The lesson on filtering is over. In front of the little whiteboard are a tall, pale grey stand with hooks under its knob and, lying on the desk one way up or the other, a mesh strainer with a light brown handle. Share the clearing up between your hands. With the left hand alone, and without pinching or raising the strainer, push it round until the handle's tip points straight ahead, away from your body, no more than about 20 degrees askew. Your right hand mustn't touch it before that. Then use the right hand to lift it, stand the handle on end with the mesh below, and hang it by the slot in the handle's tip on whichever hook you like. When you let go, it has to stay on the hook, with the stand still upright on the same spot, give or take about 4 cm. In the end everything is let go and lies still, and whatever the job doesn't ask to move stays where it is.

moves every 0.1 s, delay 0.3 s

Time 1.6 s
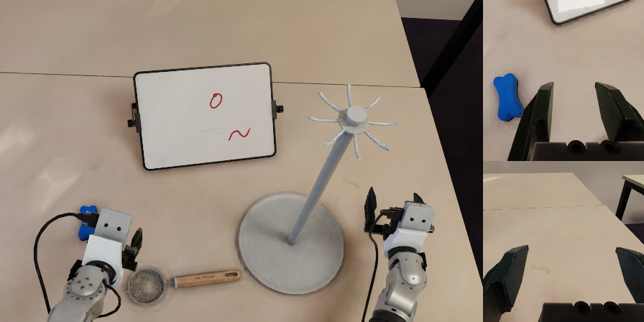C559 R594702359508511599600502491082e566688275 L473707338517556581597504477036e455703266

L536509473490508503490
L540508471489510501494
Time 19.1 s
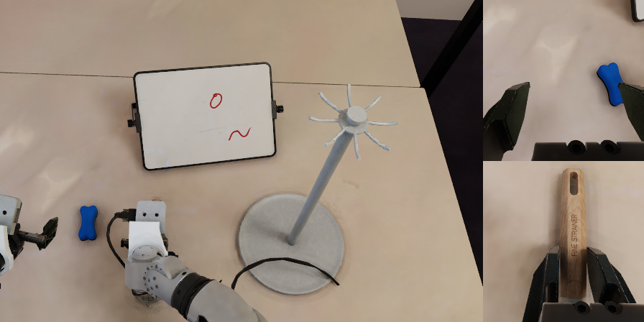C559 R482726340501578563600498501023e515674286 L431706343517555582598498481081e427680259

R516459479523493504490e543521495
R521454484525494505490
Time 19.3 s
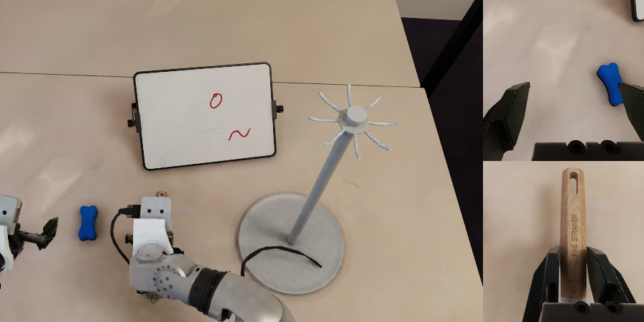C559 R486718340502572569600497500023e526675291 L431706343517555582598498481081e427680259

R524449487526495505490
R523454484524495505490
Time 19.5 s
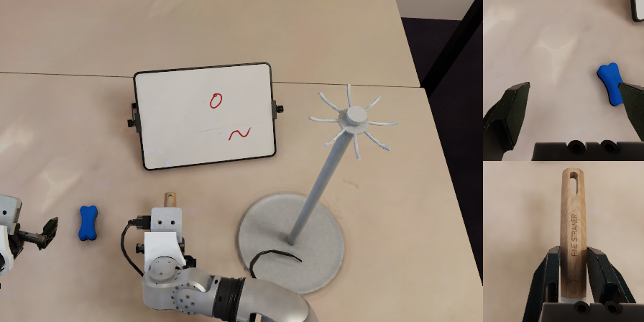C559 R491714337499564577600497504023e535678292 L431706343517555582598498481081e427680259

R523457482523495505490
R525457483524495505490
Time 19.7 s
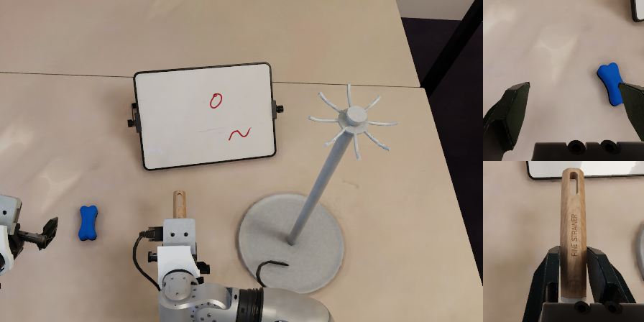C559 R496707335496552585600497506023e543680291 L431706343517555582598498481081e427680259

R526457484524495505490
R527456485524495504490e536502478
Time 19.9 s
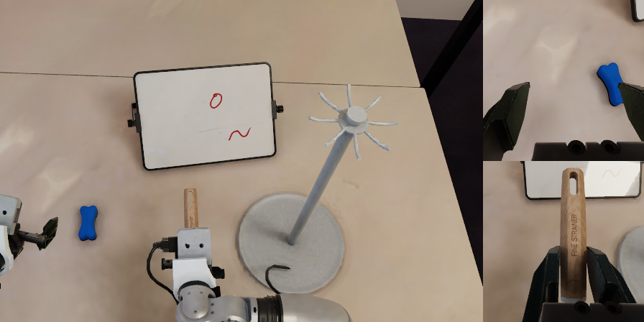C559 R501700332493540591600497508023e550680290 L431706343517555582598498481081e427680259

R528456485524495504490e536502473
R530453486525498504490
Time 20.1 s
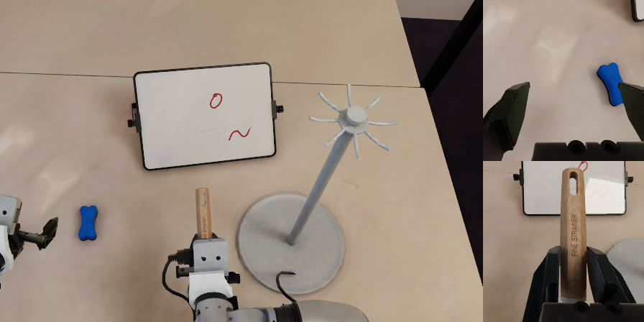C559 R506694330490528596599497511023e556679288 L431706343517555582598498481081e427680259

R531450488526501504490
R531452487526502505490
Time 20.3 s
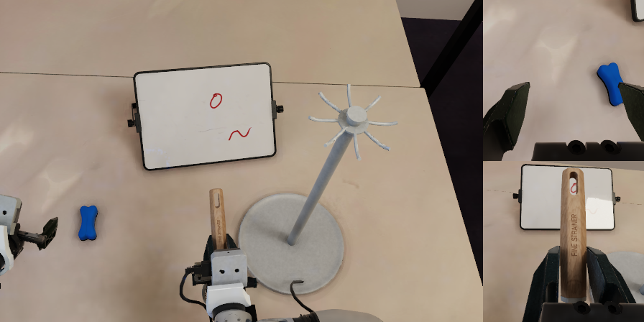C559 R512689327488516598599497513023e563679284 L431706343517555582598498481081e427680259

R533454487526503505490e525493470
R534455487525503504490e523491468
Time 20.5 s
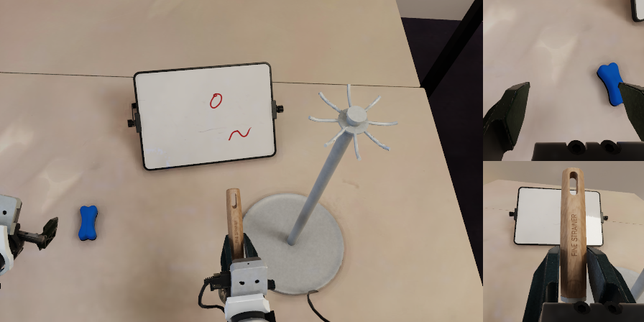C559 R518682326487503599599495513023e570678280 L431706343517555582598498481081e427680259

R534453488526503504490
R535450488527503503490
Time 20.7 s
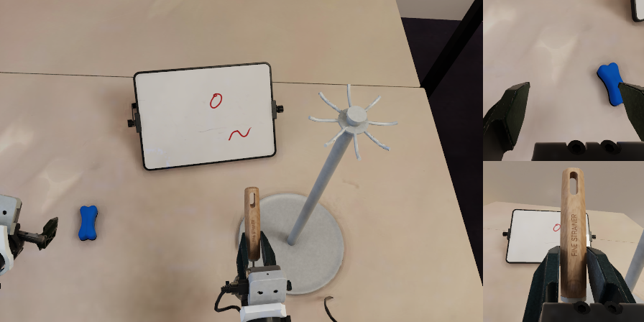C559 R523677324489493599599495511023e573676277 L431706343517555582598498481081e427680259

R535453488526503503490
R533455489525503503490
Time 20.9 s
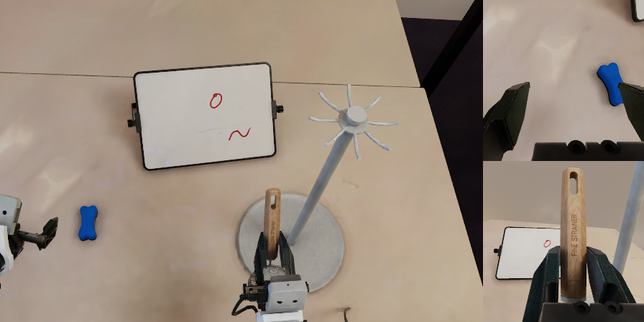C559 R531670322492477597600496507023e579674270 L431706343517555582598498481081e427680259

R530454491525503503490
R520451498523501502490e503491493
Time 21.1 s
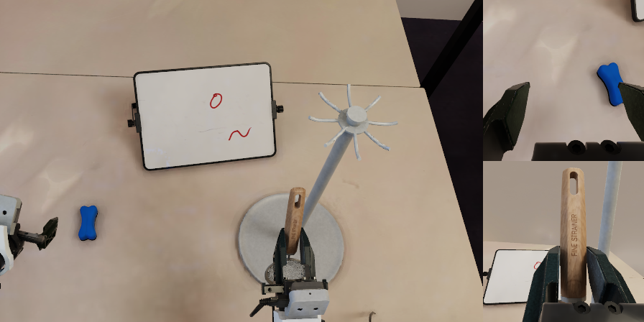C559 R537662321495463593600496504023e582670265 L431706343517555582598498481081e427680259

R512447505521501501490e500496501
R506463505513501500490
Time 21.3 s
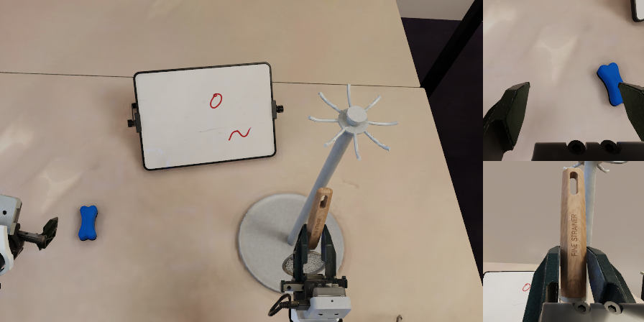C559 R543655320497450587600498502023e584666262 L431706343517555582598498481081e427680259

R505481502506501500490
R503496500
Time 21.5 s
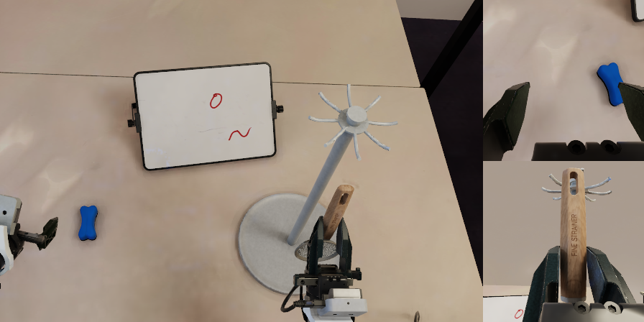C559 R546646320498439579600499501023e584664262 L431706343517555582598498481081e427680259

R503497499
R503497499
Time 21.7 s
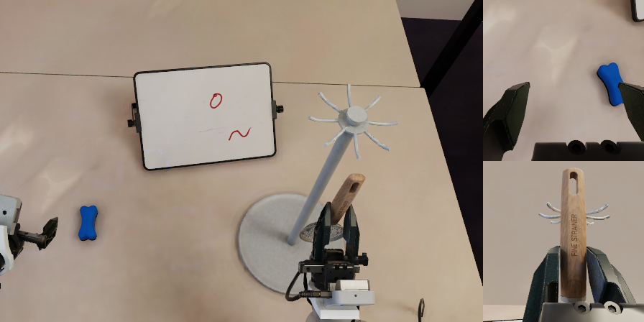C559 R546640321498433575600499501023e584664263 L431706343517555582598498481081e427680259

R503497499
R502497499
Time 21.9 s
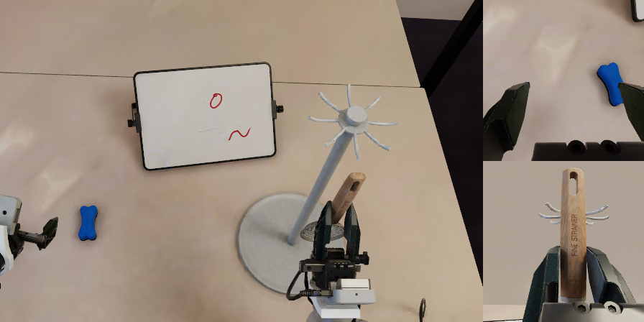C559 R546640321498433575600499502023e584664262 L431706343517555582598498481081e427680259

hold
hold
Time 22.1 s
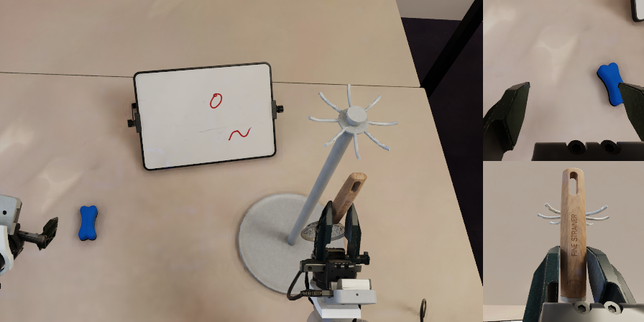C559 R547640321498433574600499501023e584664262 L431706343517555582598498481081e427680259

hold
hold
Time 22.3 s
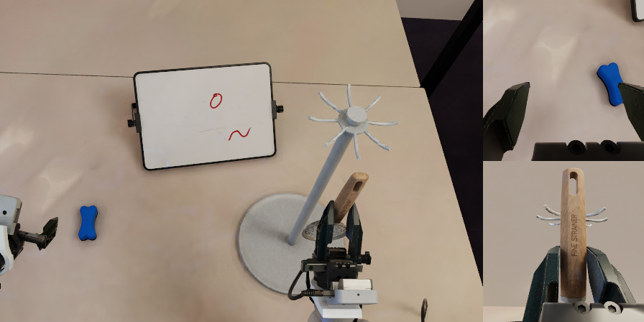C559 R547639321499433574600499501023e584664262 L431706343517555582598498481081e427680259

R501500503
R503501506498501500490
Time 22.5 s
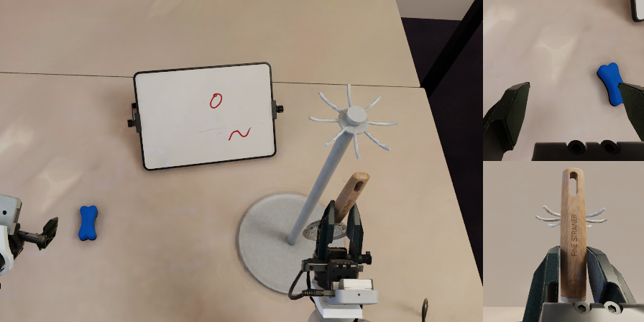C559 R547639321499433574600499501023e584664262 L431706343517555582598498481081e427680259

R505501509
R505500510498501501490
R504500512
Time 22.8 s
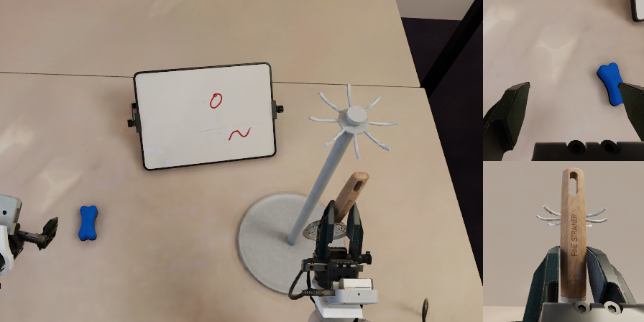C559 R547639321499433574600499501023e584664262 L431706343517555582598498481081e427680259

R502500513
R502500514
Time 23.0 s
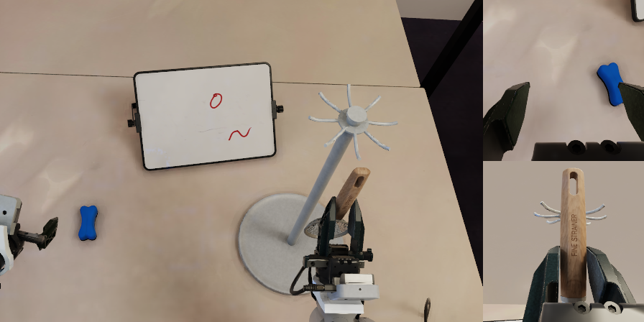C559 R548640323499434575600499500023e584664262 L431706343517555582598498481081e427680259

R501500514
R501501510
